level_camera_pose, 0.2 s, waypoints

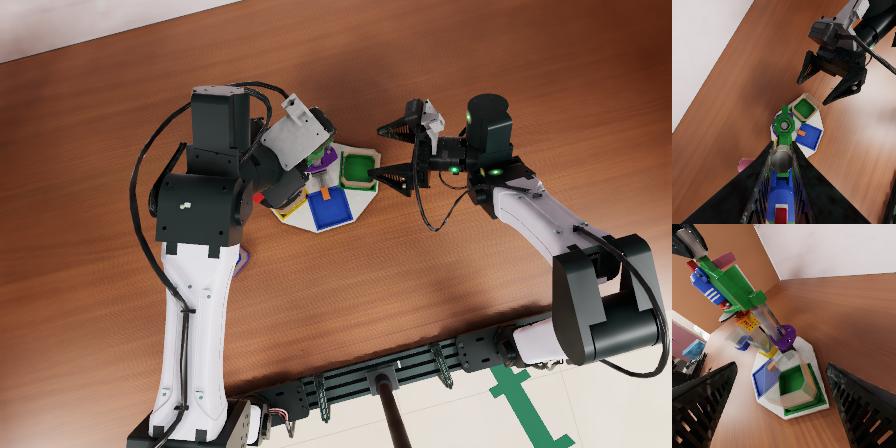R 76 769 157, -96 28 9, 22 47 85, 93. L -53 639 132, 41 83 38, 64 3 -77, 18. Camera 888, 0 100 4, 100 0 0
R519692289404528509522547585093 L487660283541583538564503423018

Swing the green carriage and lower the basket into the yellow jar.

R519692289404528509522547585094 L488661284542581540562506422015
